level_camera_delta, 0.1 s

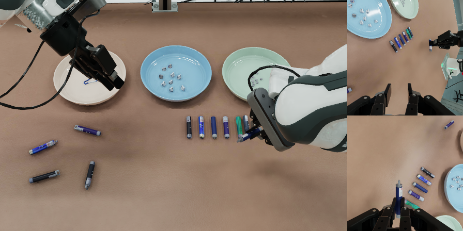R 186 739 447, -38 91 15, -48 -33 81, 12. L -124 650 515, 62 72 -30, 58 -69 -44, 35. Camera 854, 1 83 55, 100 -1 0

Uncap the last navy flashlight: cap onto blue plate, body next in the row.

R463500512497520511488 L512501507512513489501
